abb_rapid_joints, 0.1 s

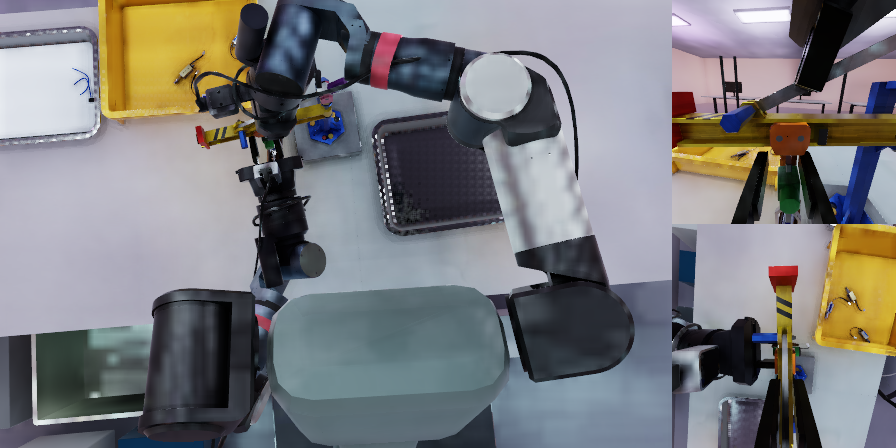R joints -112 -19 76 -64 -97 72 -117, 364 148 257, -4 26 -97, 99 15 0, 9. L joints 1 7 -26 -92 49 -48 138, 352 165 176, 98 15 15, 15 -99 3, 29. Camera 64 52 1138, 11 -1 -99, -8 -100 0
T_ROB_R: MoveAbsJ [-112.1,-19.0,75.7,-64.0,-96.8,71.6,-117.2], vmax, fine, tool0;
T_ROB_R: g_MoveTo 9.4;
T_ROB_L: MoveAbsJ [1.1,7.2,-25.8,-92.1,48.6,-48.0,137.9], vmax, fine, tool0;
T_ROB_L: g_MoveTo 29.1;

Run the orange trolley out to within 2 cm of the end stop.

T_ROB_R: g_MoveTo 9.0;
T_ROB_L: MoveAbsJ [2.2,10.1,-24.9,-93.6,49.8,-47.9,136.3], vmax, fine, tool0;
T_ROB_L: g_MoveTo 25.7;
